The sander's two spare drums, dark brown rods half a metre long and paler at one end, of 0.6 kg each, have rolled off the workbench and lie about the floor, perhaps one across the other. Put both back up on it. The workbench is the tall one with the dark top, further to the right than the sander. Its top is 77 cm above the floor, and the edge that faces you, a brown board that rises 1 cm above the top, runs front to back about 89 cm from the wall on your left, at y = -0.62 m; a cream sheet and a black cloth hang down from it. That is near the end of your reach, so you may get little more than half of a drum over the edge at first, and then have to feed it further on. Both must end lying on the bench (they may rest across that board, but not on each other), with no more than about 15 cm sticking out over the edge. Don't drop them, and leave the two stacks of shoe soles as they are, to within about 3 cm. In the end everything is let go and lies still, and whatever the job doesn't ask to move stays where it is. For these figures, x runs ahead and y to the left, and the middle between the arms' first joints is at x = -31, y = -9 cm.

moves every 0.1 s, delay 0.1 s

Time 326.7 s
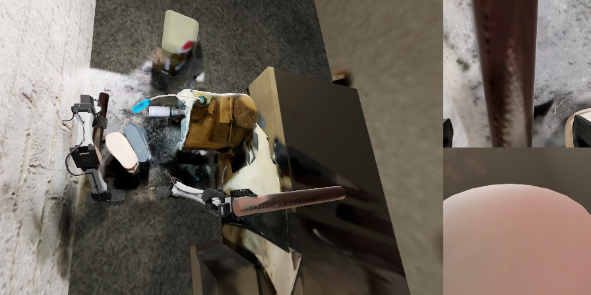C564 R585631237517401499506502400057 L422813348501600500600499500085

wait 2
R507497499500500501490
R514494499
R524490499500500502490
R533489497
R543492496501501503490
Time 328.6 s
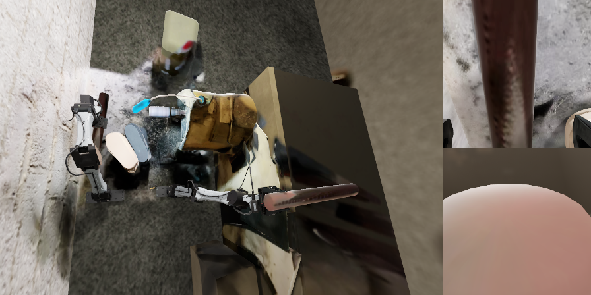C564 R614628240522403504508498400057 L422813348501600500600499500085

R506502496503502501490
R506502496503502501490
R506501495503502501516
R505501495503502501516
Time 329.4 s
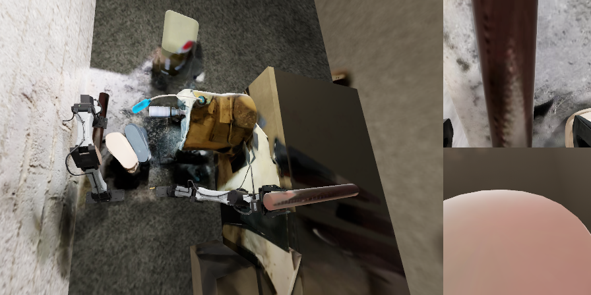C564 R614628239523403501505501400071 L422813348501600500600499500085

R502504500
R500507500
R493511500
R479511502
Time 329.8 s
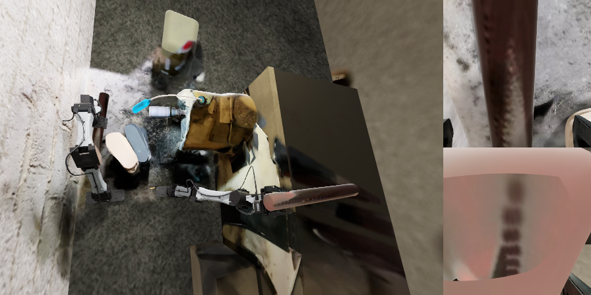C564 R620633238528404500506502400071 L422813348501600500600499500085

R467514503500499496500
R463517503499499496500
R471511502
R477512501
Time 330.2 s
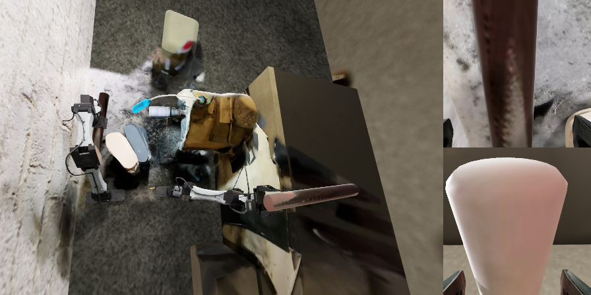C564 R613638239525403500506501400071 L422813348501600500600499500085

R481513500
R482514500
R481510501
R481504501
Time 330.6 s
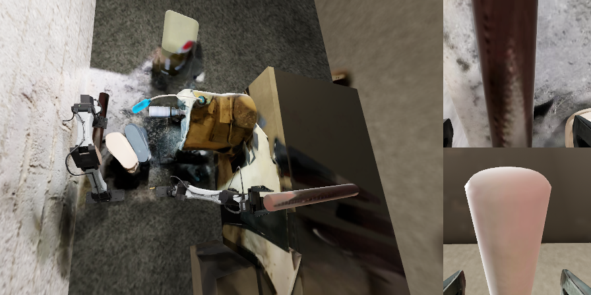C564 R611644239526403500506502400071 L422813348501600500600499500085

R481503501
R482503501
R483504502
R483504502
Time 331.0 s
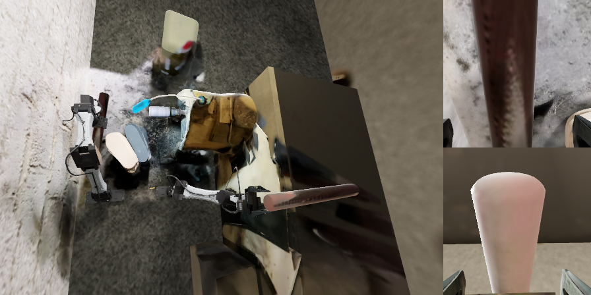C564 R610646238526403500506502400071 L422813348501600500600499500085

R483504502
R483503502
R485500502
R486498502
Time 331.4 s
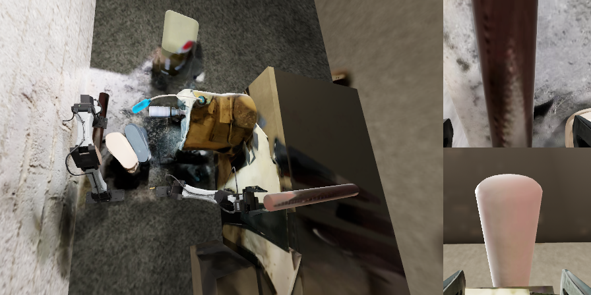C564 R608648238526403499506502400071 L422813348501600500600499500085

R487498502
R487498502
R487497502
R486497502
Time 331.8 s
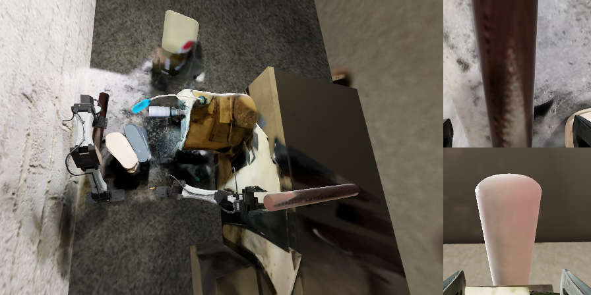C564 R608649238526403499506502400071 L422813348501600500600499500085

R488497503
R493498502
hold
R503501500
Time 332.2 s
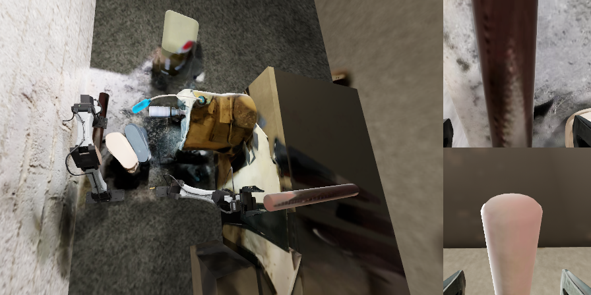C564 R604647238523403500507501400071 L422813348501600500600499500085

R503501500
R503501500
R503501499
R503501499
R503501499
R503501499
R503501499
R503501499
R503501499 L499510501499500500500
R503501499 L497521501497500500500
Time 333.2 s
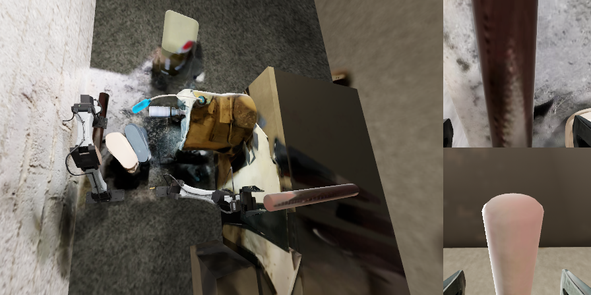C564 R604647239523403501507501400071 L422813349500600500600500500085

R502501499 L497534499495499500500
R502501500 L496546497492499500500
L498551495490499500500
L498549493490500500500
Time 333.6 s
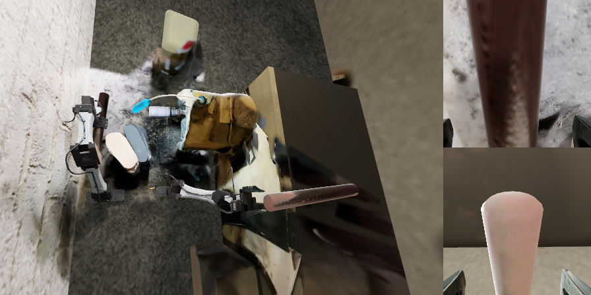C564 R605648239524403501507501400071 L422822349501600497600499500085

L498538494493500500500
L499530494494500501500
L499521495496500501500
L499516496496500501500
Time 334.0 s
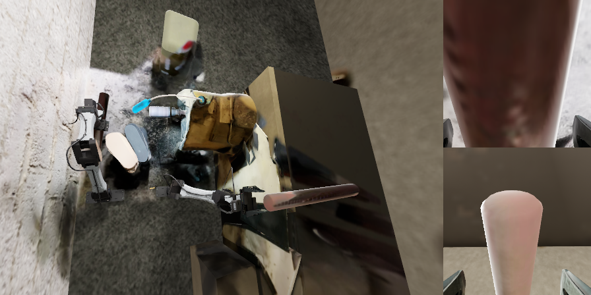C564 R605648238524403501507501400071 L421830348501600494600499500085

L499513496496500500500
L499511497497500500500
L500511497497500500500
L500511497497500500500
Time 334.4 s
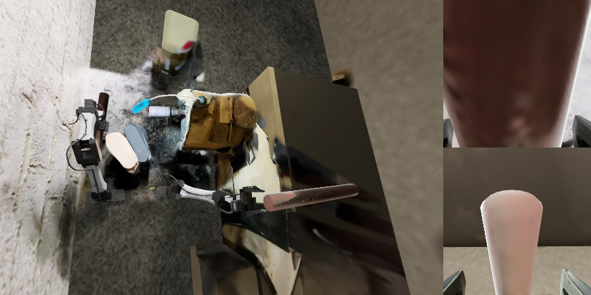C564 R605648238524403501507501400071 L421831348501600493600499500085

L500509497497500500500
L499506498
L500502499
hold
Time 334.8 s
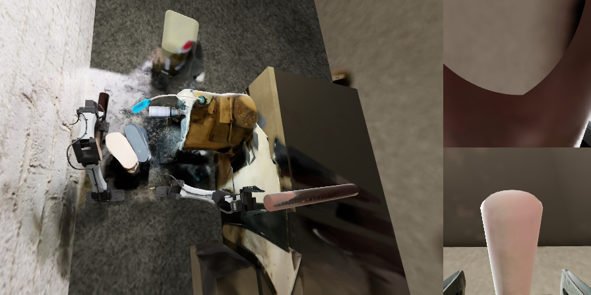C564 R605648238524403501507501400071 L421834347501600490600499500085

L500499500500499500460
L500499500500499500460
L500499500500499500460
L500499500500500500460
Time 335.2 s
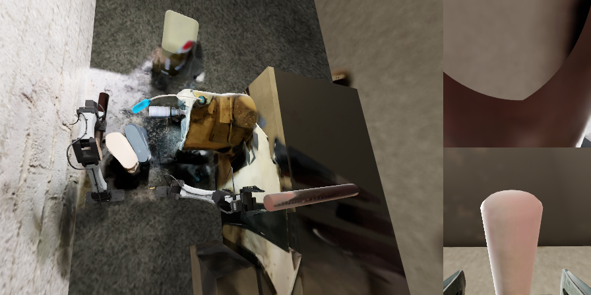C564 R605648238524403501507501400071 L421834347501600490600499500055

L500499500500500500460
L500499500500500500460
L500494501
L500489501
L500480502
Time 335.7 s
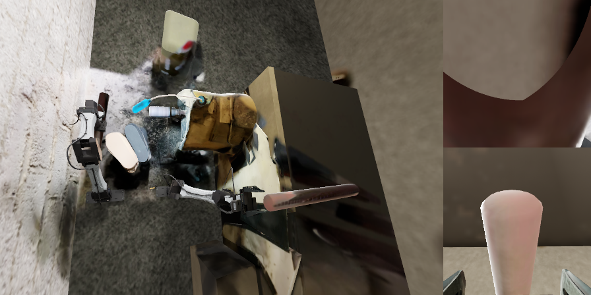C564 R605648238524403501507501400071 L421833347501600490600499500055

L500471503
L499462507503500501490
L498455511506500501490
L498455515508500501490
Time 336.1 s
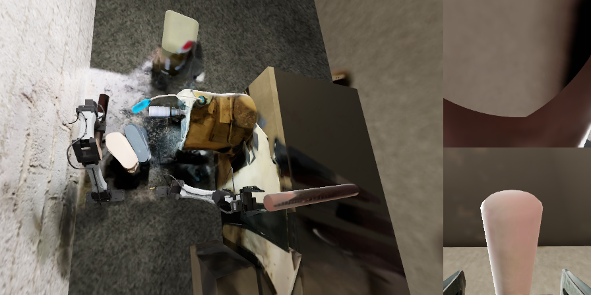C564 R605648238524403501507501400071 L422827344502599484600498500055

L498456515509500501490
L498465513508500501490
L498474511507500501490
L499479510507500501490
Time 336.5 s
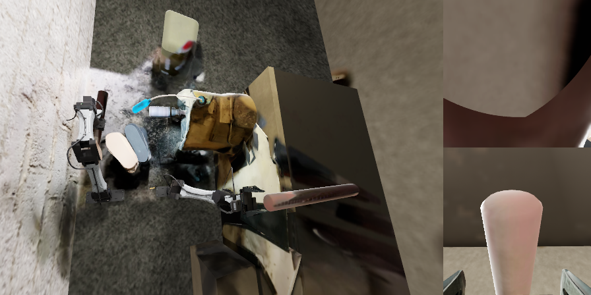C564 R605648238524403501507501400071 L421822346502599485600498500055

L499481509507500501490
L499481509506500501490
L499481508506500501490
L499482508506500501490
L499486505505500501490
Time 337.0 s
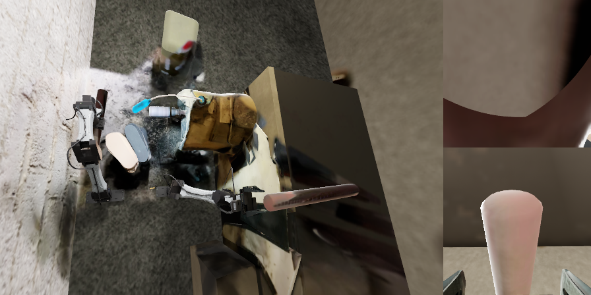C564 R605648238524403501507501400071 L421820347501599487600499500055

L499488504504500501490
L500488503504500501490
L500489503504500501490
L500490502503500501490
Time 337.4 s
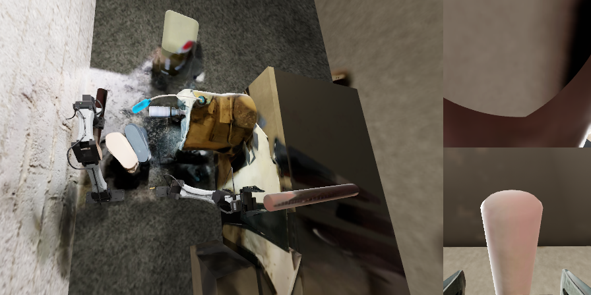C564 R605648238524403501507501400071 L421819347501599488600499500055

L500491501
L500495500
L500498501
hold
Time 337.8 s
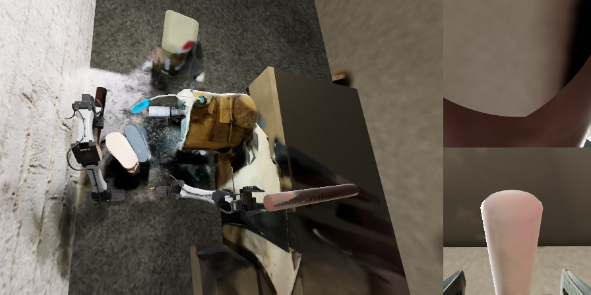C564 R605648238524403501507501400071 L421817348500600490600500500055

hold
hold
R490505512501494500514
R480510523501487499514
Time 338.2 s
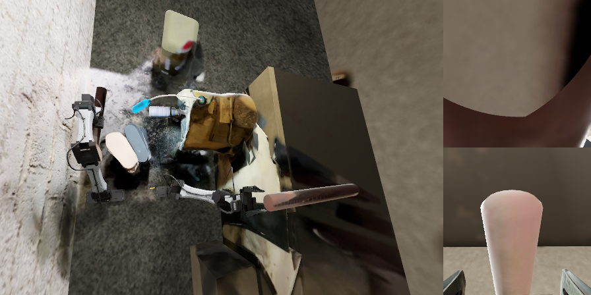C564 R606649239525403501507501400078 L421817348500600490600500500055

R462513538501479497507 L499492497501500500490
R443512546501473494500 L499482494502500500490
R433514547501469494500 L498468490505500500490
R434518544501467495500 L498457486507500500490
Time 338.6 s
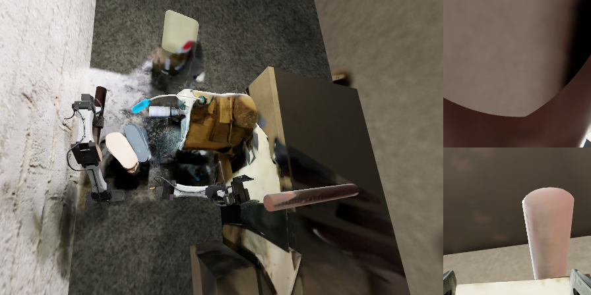C564 R591657255522403507537502407085 L421811347499600494600501500055

R440523539500467496500 L498448482509499499490
R445525535500467497500 L500447476508498498490
R449527529499467497500 L508448472509495493490
R449528525498468497500 L515449472511493488490
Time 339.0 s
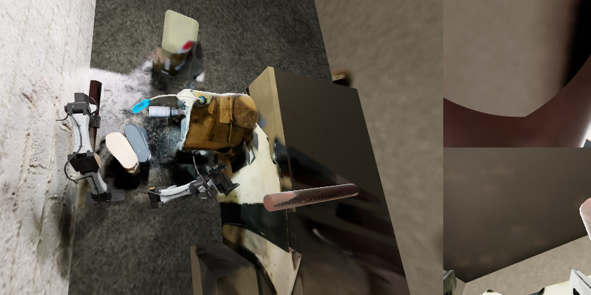C564 R574665265515402513566501425085 L420792341498600506600502503055

R450528521497469497500 L526455474511490481490
R450528518497469496500 L534461477510488476490
R451528514497470495500 L540471482507487472490
R455530513496471495500 L543478487505487469490
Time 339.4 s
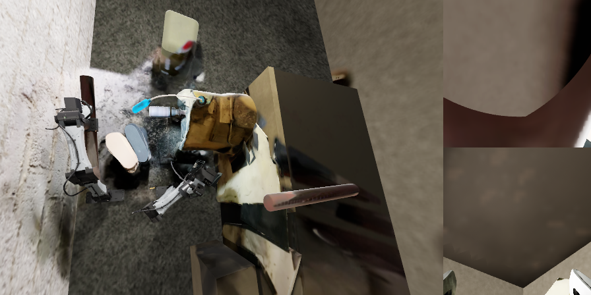C564 R558675272506402519590497456085 L428773333510597524598486513055

R456531510496472495500 L543480491503487466490
R456531506496472494500 L544479493502487465490
R457531503497473494500 L544475496501487464490
R458531502497472494500 L544471497500488463490
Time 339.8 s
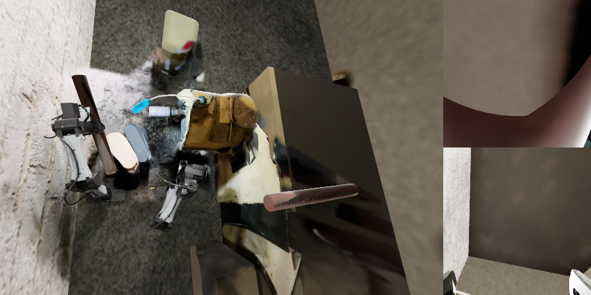C564 R544686276494403524599492492085 L438764330530589535589461524055

R458532500497472494500 L544467501499489462490
R459532498496473494500 L543463503499489462490
R459532495496473495500 L541456506499490462490
R459532492497473495500 L540449506500490461490
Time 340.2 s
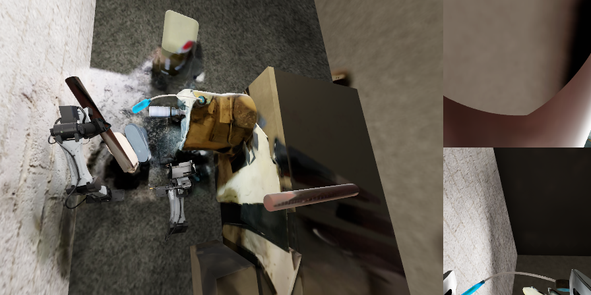C564 R528699277477406525593487534085 L448753330550575543566435538055

R463530491497475496500 L540443505500492461490
R466528491497477496500 L541441503499494460490
R473522490498482497500 L544436496498497460490
R478518491498485498500 L546433489497499460490
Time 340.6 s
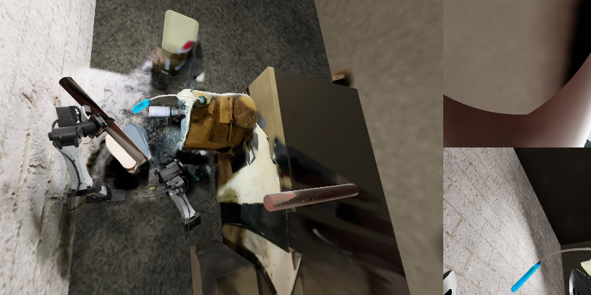C564 R517708275467408522581485557085 L456739331561559552542419542055

R487511495498492499500 L550433476497502463490
R494505499499497500500 L553435466497504466490
L556445456496507472490
L558459452494508477490
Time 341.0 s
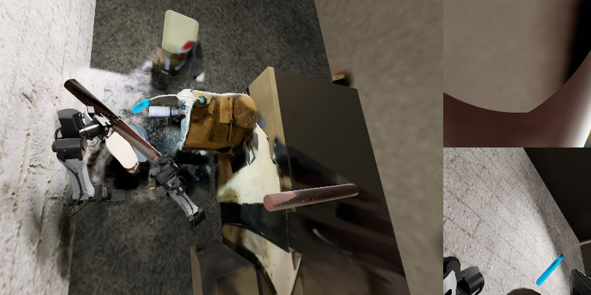C564 R514711274464409520576483562085 L473714320574534558516407534055

L556478455492509482490
L550490464491507487490
L542501475490504491490
L537505484492502493490
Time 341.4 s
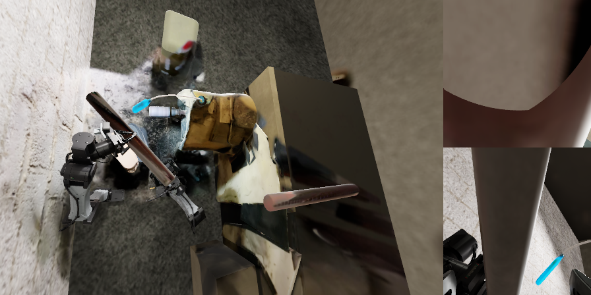C564 R514711274465409520576484562085 L490704300584522550506405531055

L531507493494500495490
L527508497495499497490
L523509503496498498490
L520509507497498499490
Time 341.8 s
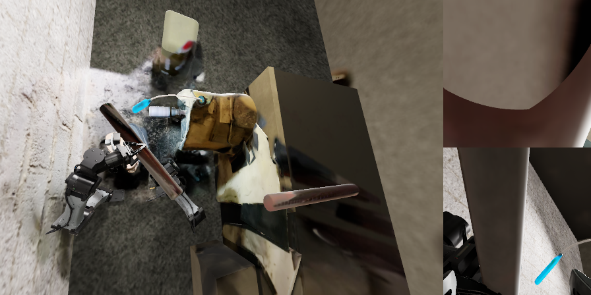C564 R514711274465409521577485562085 L497703292586518547502405531055

L516511514497498500490
L513511518497498501490
L512512519497499502490
L512511518
